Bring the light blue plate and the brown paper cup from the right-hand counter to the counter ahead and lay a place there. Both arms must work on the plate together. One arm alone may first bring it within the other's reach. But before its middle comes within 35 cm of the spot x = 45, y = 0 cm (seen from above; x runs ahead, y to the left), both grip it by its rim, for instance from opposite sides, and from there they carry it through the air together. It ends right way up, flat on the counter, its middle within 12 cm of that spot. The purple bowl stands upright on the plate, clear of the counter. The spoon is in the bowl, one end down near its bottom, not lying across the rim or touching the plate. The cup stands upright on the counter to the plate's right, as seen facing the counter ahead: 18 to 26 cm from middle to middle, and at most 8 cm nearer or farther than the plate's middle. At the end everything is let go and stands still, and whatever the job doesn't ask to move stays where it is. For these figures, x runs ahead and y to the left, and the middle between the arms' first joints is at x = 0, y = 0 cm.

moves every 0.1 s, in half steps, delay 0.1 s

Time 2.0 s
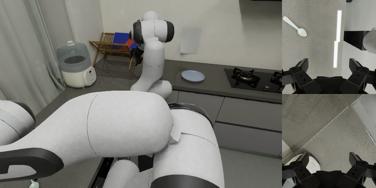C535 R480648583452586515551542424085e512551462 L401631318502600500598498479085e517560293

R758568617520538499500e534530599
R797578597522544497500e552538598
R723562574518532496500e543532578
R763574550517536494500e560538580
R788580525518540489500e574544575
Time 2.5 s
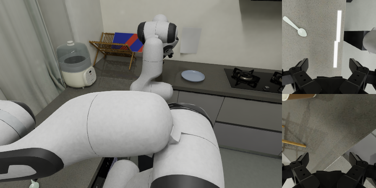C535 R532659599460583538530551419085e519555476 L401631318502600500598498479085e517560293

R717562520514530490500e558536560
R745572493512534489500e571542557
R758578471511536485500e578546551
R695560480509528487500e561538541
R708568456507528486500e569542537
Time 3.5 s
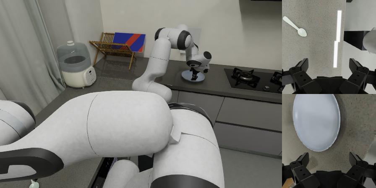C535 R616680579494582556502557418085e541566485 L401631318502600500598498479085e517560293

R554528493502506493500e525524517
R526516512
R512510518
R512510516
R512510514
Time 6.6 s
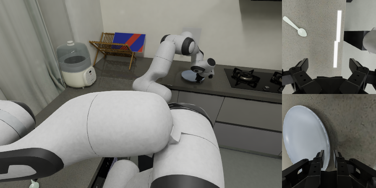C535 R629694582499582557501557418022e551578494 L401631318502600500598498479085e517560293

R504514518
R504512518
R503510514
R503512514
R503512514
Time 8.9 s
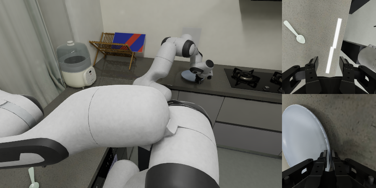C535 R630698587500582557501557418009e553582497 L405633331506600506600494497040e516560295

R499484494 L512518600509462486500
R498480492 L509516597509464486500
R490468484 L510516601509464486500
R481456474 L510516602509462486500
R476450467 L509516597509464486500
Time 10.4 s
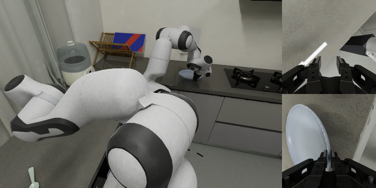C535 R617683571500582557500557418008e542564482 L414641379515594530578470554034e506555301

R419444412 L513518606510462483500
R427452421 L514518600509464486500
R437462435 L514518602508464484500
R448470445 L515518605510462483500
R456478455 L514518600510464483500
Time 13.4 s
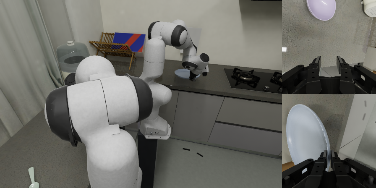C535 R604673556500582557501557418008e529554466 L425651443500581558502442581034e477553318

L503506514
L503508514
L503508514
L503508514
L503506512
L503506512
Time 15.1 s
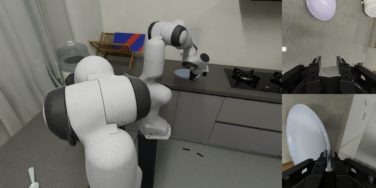C535 R604673556499582557500557418008e529554466 L425651443500581558502442581034e476553318

L499502506
L499500504
hold
hold
hold
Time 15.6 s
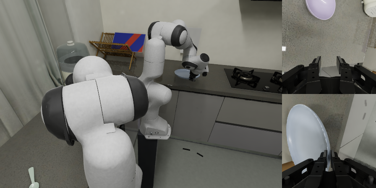C535 R604673556499582557500557418008e529554467 L425651444501581558501442581034e475553319

hold
R484500512500492500493e499500502
R434500543500474498493e491500504
R355500580500444498493e478498509
R259500611501410498493e462496511
R297500590501426498493e467496508
R241500579503408495493e460494505
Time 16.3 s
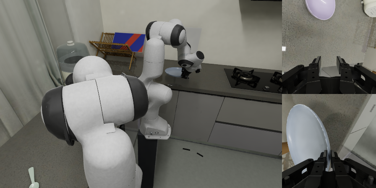C535 R582673567482582555522557421008e526554468 L425651444501581558501442581034e475553319

R178500548503382495493e452492499
R244502522503404497493e462494495
R185500491506386499493e452492489
R291502476506420499493e468494487
R227500432506392501493e460492481
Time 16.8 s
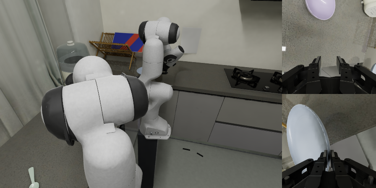C535 R529672577452581533564558450008e518553469 L425651444501581558501442581034e475553319

R177498378507364502493e453490474
R243498391507390502493e461492476
R230498345505378505493e458492469
R250496299504368507493e461492464
R325498336504398507493e472494470
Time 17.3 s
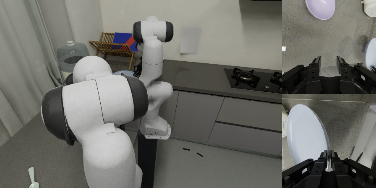C535 R475671558440580491579561507008e511552467 L425651444501581558501442581034e475553319

R340496312504394507493e473494465
R367494299502392510493e479494464
R387492287498390511493e481494463
R413494309498404509493e486494466
R450496362500432508493e492496475
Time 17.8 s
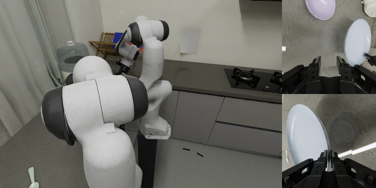C535 R444670522458576451554564554008e505551462 L425651444501581558501442581034e475553319

R482500424500460508493e498498484
R503502468502480508493
R512502491502492508493
R511504495501494506493
R506504492501496506493
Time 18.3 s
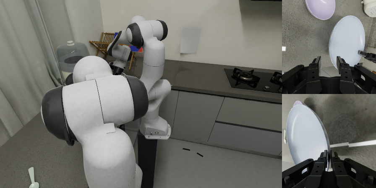C535 R439669510468576443541565564008e504551459 L425651444501581558501442581034e475553319

R503504489501496504493
R502502489501496504493
R502502489501496504493
R502502489501496504493
R502502489501496504493
R502502489501496504493
R500502490501496504493
R500502492
R499502496
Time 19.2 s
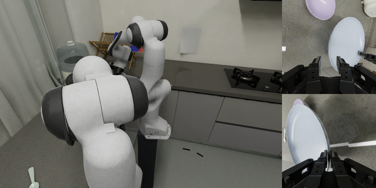C535 R440669509469576443539565565008e504551459 L425651444501581558501442581034e475553319

R496500499
R496500499
R496500501
R496500501
R496500501
R496500501
R496500501
R496500501
R496500501
R496500501 L501508504
R496500501 L500516510
R496500501 L500534525
R496500501 L499552539
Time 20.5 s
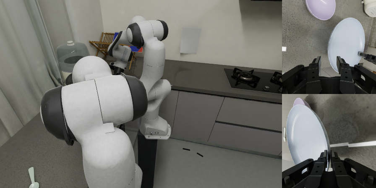C535 R440669508469576442538566565008e504551458 L425652445500582558502442582034e473553319

R496500501 L504562550503500497500
R496500501 L508564558505500495500
R496500501 L507556556507500494500
L504548550505500495500
L500538543
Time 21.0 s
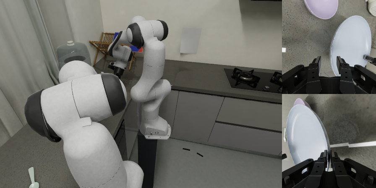C535 R440669508468575442538566565008e504551458 L425662450500582558502442582034e461557324

L501528537
L500520533
L502512526
L502510524
L501510522
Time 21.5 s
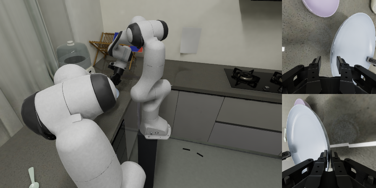C535 R440669508468575442538566565008e504551458 L425668454501581558501442581034e454560329

L501512522
L501510520
L501508520
L500506518
L502502516
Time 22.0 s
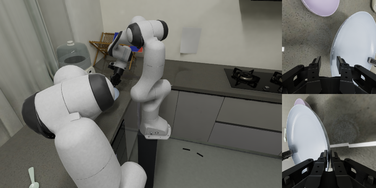C535 R440669508468575442538566565008e504551458 L425670456502581558501442581034e453561331

L501500514
L501498514
L501498512
L501498512
L501498512
L501498512502498501466
L501498512502498501466
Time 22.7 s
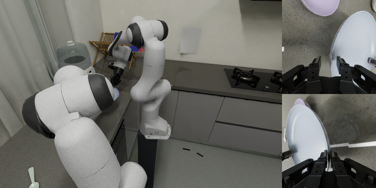C535 R440669508468575443538566565008e504551458 L425670456502581558501442581032e453562331

L500498510502500501469
L502498510502500500478
L500498510502500500488
L499500506502500500494
L500500508502500500494
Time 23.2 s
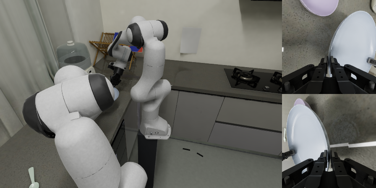C535 R440669508468575443538566565008e504551458 L425670457501581559501441581006e453562332

L500500508502500500494
L500500508
L500498508
L500498508
L499498506
L501498506
L501498506
L501498506
L501498506
L501498506
L501498506
L501498506
L501498504
L501498504
L501498504
hold
L499498504
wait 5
R495502487 L496498493
R492504477 L493500481
R480506449 L481502453
R471510423 L472506426
R476510426 L477506429
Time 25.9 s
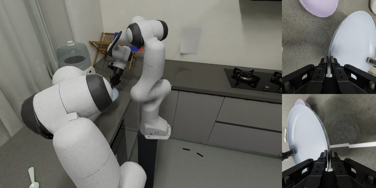C535 R438670507468575442538566565008e504551458 L423670456502580560501440580006e451562331

R476508415 L476508419
R478504407 L479506411
R481502404 L480504408
R479504396 L478506400
R478506392502502500493 L477508395495500503494
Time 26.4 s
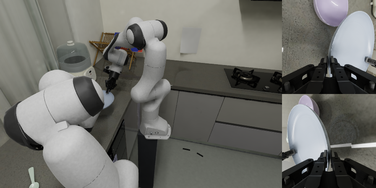C535 R431672495468574441537567564008e504550454 L417672444502579561500439579006e448560322

R482506397 L480508400492500502494
R483508395 L480512398492500502494
R484510393 L481514396492500500494
R488510398503502495493 L484516401492500500494
R487512396503502495493 L484518399492502500494
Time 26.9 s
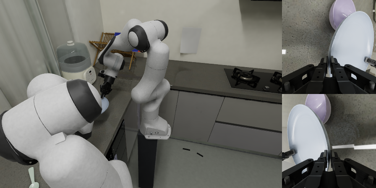C535 R424672479467573440535568564008e505550447 L410672428500579561501439579006e449557313

R487512394502502493493 L482520397491502498494
R490514399502502493493 L485522403493502498494
R490516398502502493493 L484526401493502498494
R492518397504504493493 L484528401493502498494
R495516402504504493493 L488528406493502496494
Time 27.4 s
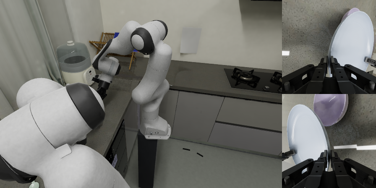C535 R417674464466572440535569564008e507550442 L403672412499580560501440580006e453555304

R497516400502502493493 L489526404495504495494
R495516401502502493493 L489526402495504495494
R498516406502502493493 L492526407497504495494
R497518402502502493493 L494526405496504493494
R497518400502500493493 L493528401496504493494
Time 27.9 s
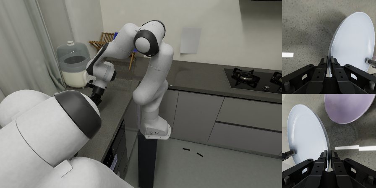C535 R411675448466573440535569563008e507550439 L396674397497580559502441580006e454555294

R498518406502500493493 L496528406496504493494
R498528406502500493493 L496536406496504493494
R496536406501500494493 L496544404496504493494
R503534427500500492493 L505540427494502493494
R503548437500498492493 L507554435494502493494
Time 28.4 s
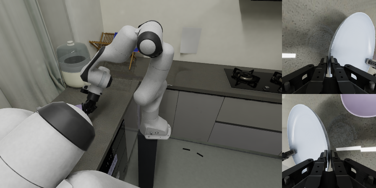C535 R406677433465573441536568563008e506550437 L390676382497580560502440580006e454556285

R503560444501498494493 L507564443494502493494
R500574447501498494493 L505578445494502493494
R499578451 L506582449496502493494
R500564465 L510568463497500495494
R498558474 L507558470497498495494
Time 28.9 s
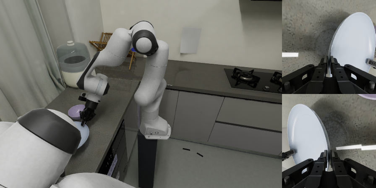C535 R405685424466574442539568563008e498551441 L389685373499581559503441581006e450558282

R497550478 L507552476e468514504
R499546480 L507548478
R500534484 L508538482
R501530487 L510534483
R502526489 L509532486
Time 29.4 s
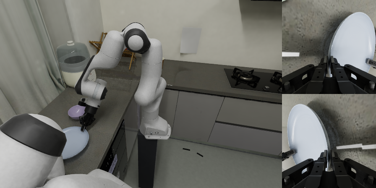C535 R404693421467573441539568562008e489553447 L388692370500581558502442581006e444561281

R502526489 L509532487
R504526491 L512532489
R504526493 L512532489
R504524493 L512528491
R505520495 L512526491
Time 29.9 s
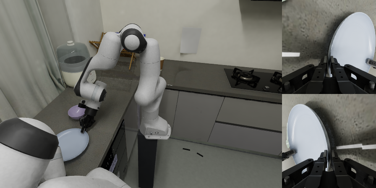C535 R404696420467573440539568562008e485554449 L388695370500581558502442581006e441563281

R505516495 L511520493
R505512495 L511516493
R505510495 L511514493
R505508497 L511512493
R505508497 L511512495
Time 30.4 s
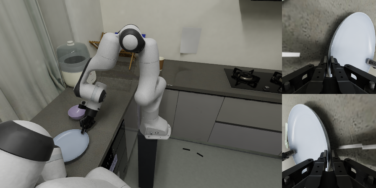C535 R404697420467573440539568562008e483555451 L388697369499581558502442581006e439564280

R505506497 L511512495
R505506497 L511512495
R505506497 L513512495
R505506497 L513512495
R505506497 L513512495
R505506497 L513510495
R505506497 L511510495
R505504497 L511508495
R504504499 L511508495
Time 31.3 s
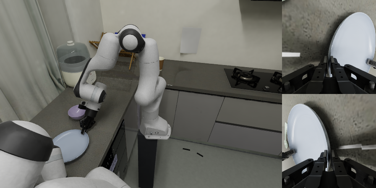C535 R404698420467574441539568563008e483555450 L388697369499581558502442581006e438565280

R504504499 L512508497
R504504499 L512508497
R504504499 L512508497
R504504499 L512508497
R504504499 L512508497
R504504499 L512506497
R504502499 L512506497
L510504498
L510504500
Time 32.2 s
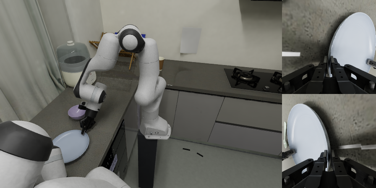C535 R404698420467574441538567563008e483555450 L388698369500581558501442581006e438565280

L510502500
L510502500
L510502500
L510502500
L510502500
L508502500
L508502500
L506502501
L506500501
